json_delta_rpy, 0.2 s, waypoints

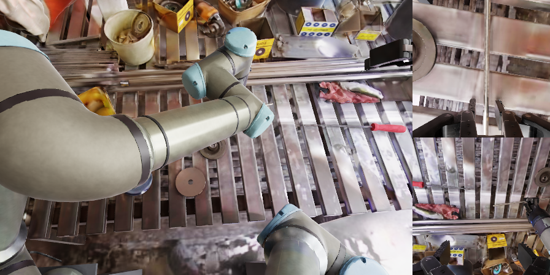R 376 -383 407, 45 4 -89, -2 100 3, 88. L 522 -139 15, 0 0 -100, 99 17 0, 28. Camera 73 -15 776, 42 -6 -91, -6 -100 3

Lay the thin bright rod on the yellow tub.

{"left": {"position": {"x": 0.1, "y": -0.1, "z": -2.3}, "rotation": {"roll": -0.1, "pitch": 0.0, "yaw": -0.1}}}
